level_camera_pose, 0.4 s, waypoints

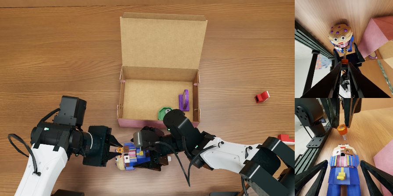R -32 828 132, -87 47 -14, -11 11 99, 74. L -80 759 129, 63 77 0, 12 -10 99, 14. Camera 902, 0 94 35, 100 0 0
R492707283413547486489511599074 L480690282563577500512490599014

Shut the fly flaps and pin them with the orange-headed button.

R492707283413547487491510599074 L484690281566574494507501600000
